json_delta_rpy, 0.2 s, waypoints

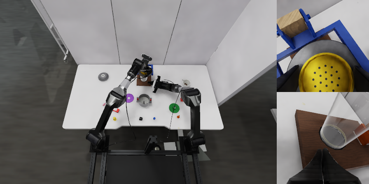R 486 -43 28, 45 80 -41, 87 -28 40, 0. L 535 -3 144, 46 -24 -86, -52 -85 -4, 72. Camera -151 46 1043, 47 0 -88, 2 -100 1

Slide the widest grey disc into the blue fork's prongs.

{"right": {"position": {"x": -8.7, "y": -3.4, "z": -28.4}, "rotation": {"roll": -3.0, "pitch": 2.7, "yaw": -0.2}}, "left": {"position": {"x": 1.8, "y": 1.0, "z": 1.0}, "rotation": {"roll": 0.1, "pitch": -0.4, "yaw": 0.0}, "grip": 0.30}}
